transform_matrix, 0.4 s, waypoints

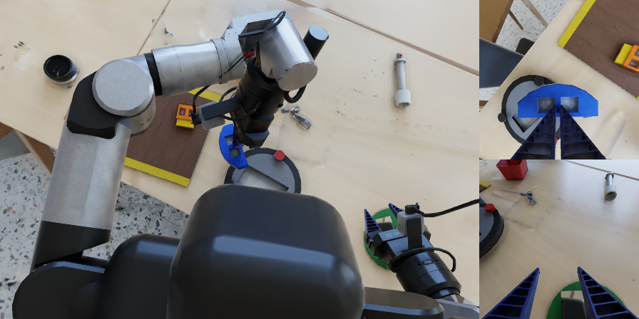R 219 -296 84, 74 31 -59, 37 -93 -4, 56. L 310 39 138, -38 28 -88, 87 44 -23, 8. Camera 92 -1 983, 21 3 -98, 14 -99 0
right matrix: 0.565 0.365 0.740 0.219 0.190 -0.930 0.314 -0.296 0.803 -0.037 -0.594 0.084; gripper: 0.056
left matrix: -0.322 0.868 -0.378 0.310 0.856 0.437 0.277 0.039 0.405 -0.234 -0.884 0.138; gripper: 0.008

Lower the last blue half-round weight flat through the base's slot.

right matrix: 0.535 0.401 0.743 0.172 0.288 -0.914 0.286 -0.329 0.794 0.061 -0.605 0.089
left matrix: -0.674 0.634 -0.380 0.277 0.613 0.766 0.192 -0.007 0.413 -0.103 -0.905 0.114; gripper: 0.000
